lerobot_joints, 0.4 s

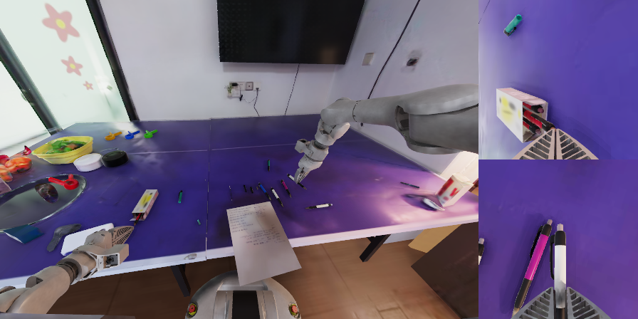R joints 24 -31 -118 -49 86 -56 24, 528 -276 68, 21 12 -97, 46 -89 -1, 9. L joints 138 56 -24 -121 30 15 0, 276 456 26, 85 3 -53, -53 -2 -85, 0. Base. Camera -113 27 610, 84 0 -55, 0 -100 1
{"right_j1.pos": 24.3, "right_j2.pos": -30.9, "right_j3.pos": -118.2, "right_j4.pos": -48.8, "right_j5.pos": 86.2, "right_j6.pos": -56.4, "right_j7.pos": 24.5, "right_grip.pos": 7, "left_j1.pos": 137.8, "left_j2.pos": 55.8, "left_j3.pos": -23.8, "left_j4.pos": -120.6, "left_j5.pos": 30.4, "left_j6.pos": 14.8, "left_j7.pos": 0.4, "left_grip.pos": 0, "forward.pos": 0.0, "left.pos": 0.0, "turn_left.pos": 0.0}

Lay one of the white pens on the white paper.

{"right_j1.pos": 24.3, "right_j2.pos": -30.9, "right_j3.pos": -118.2, "right_j4.pos": -48.8, "right_j5.pos": 86.2, "right_j6.pos": -56.4, "right_j7.pos": 24.5, "right_grip.pos": 0, "left_j1.pos": 136.4, "left_j2.pos": 56.2, "left_j3.pos": -22.0, "left_j4.pos": -119.2, "left_j5.pos": 30.4, "left_j6.pos": 14.8, "left_j7.pos": 0.8, "left_grip.pos": 0, "forward.pos": -0.2, "left.pos": 0.1, "turn_left.pos": 0.0}
